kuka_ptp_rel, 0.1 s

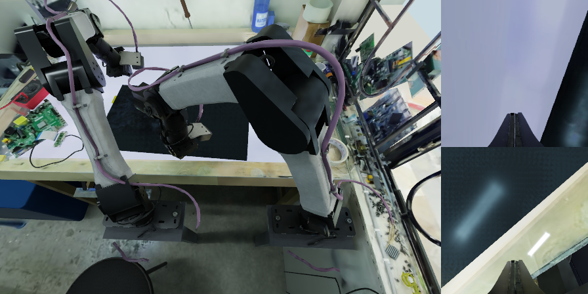R joints 61 121 88 -55 -9 111, 172 143 34, -13 10 -99, -76 -65 3, 0. L joints 22 144 125 -56 14 103, 521 394 40, 33 -12 -94, -94 -15 -31, 0. Camera -82 -2 549, 48 4 -87, 4 -100 -2

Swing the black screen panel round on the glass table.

R: PTP_REL {A1 0.08, A2 0.34, A3 0.33, A4 -0.18, A5 -0.13, A6 0.21}
L: PTP_REL {A1 -0.02, A2 0.26, A3 0.27, A4 -0.08, A5 -0.05, A6 0.33}
